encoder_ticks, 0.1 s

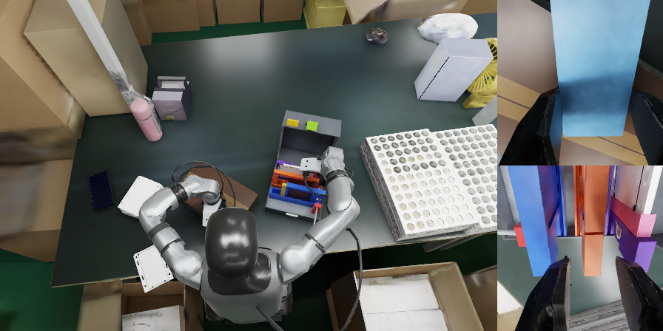R joints -108 -71 118 26 40 18 66, 318 -293 149, 4 -2 -100, 95 -30 4, 33. L joints -96 55 -94 0 10 -42 -66, 247 95 92, -3 0 -100, 11 99 0, 48. Camera -131 -30 1120, 47 0 -88, -5 -100 -2
823,1238,3394,2347,2502,2257,2800,33,956,2679,982,2046,2164,1571,1293,48

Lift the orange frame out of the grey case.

848,1248,3390,2352,2513,2254,2775,34,968,2673,981,2051,2182,1573,1307,37
